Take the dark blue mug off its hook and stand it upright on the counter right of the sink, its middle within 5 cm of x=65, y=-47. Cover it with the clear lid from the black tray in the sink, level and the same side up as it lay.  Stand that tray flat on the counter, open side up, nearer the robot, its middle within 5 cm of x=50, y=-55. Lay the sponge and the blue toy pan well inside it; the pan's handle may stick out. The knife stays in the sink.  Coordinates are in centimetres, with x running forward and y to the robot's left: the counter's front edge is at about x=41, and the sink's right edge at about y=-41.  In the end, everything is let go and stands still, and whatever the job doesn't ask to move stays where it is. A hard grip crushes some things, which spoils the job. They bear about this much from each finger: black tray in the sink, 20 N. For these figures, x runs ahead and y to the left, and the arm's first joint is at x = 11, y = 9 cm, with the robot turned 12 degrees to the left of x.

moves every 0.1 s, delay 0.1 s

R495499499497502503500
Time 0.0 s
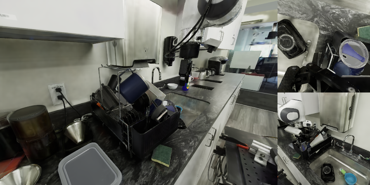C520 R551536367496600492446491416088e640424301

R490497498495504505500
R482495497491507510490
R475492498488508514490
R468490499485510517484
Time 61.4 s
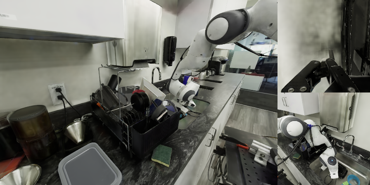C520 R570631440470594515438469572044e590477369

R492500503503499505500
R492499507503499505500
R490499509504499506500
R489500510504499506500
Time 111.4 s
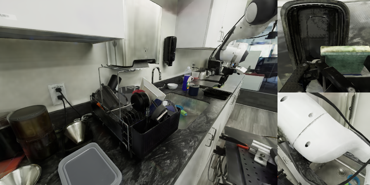C520 R681572478495598518423508437067e635456369

R519512505498501498490
R517510501
R516510499498501498490
R516510498498501498490
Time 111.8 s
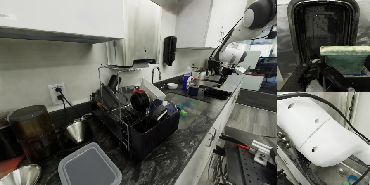C520 R683572480496598518423508437067e636460372

R514510498
R510508498
R505504500
hold
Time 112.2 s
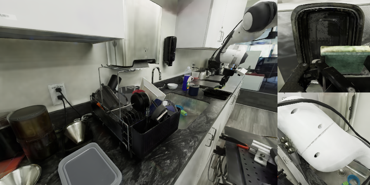C520 R686575479497599517423508437067e636461373

hold
R499498499
R499498498
R499499497
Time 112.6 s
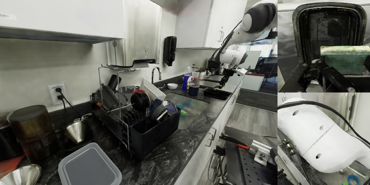C520 R687575480497599517423508437067e637462373

R499499498
R499499498
R499499498
R499499498
R499499498
R508507498501501502490
R517516498501501504490
R525524499502500505490
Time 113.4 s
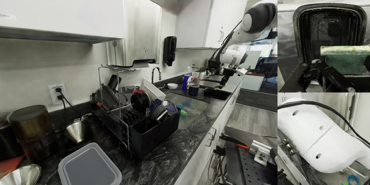C520 R689576478497599516422508437067e639463373

R528531501503500507490
R521526506504499506490
R514527509504499505490
R508526511505498504490
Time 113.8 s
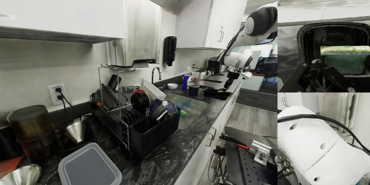C520 R696582476493598517422505438067e643466374

R503523512505498504490
R503523511505499503490
R504521511505499502490
R505519511505499502490
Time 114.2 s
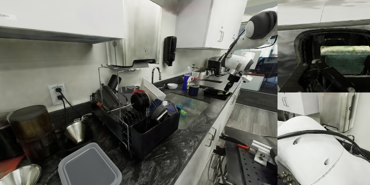C520 R695588476489598517422502437067e646469376

R505517511505500501490
R505514512505500501490
R505514512505500500490
R504514512505500500490
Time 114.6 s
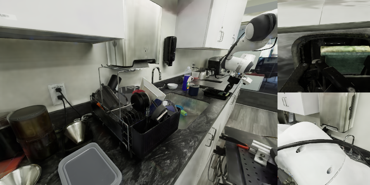C520 R696591476488598518422502437067e646470376

R504515511505500500490
R504513511504500500490
R505511510504500500490
R505508511504500500490
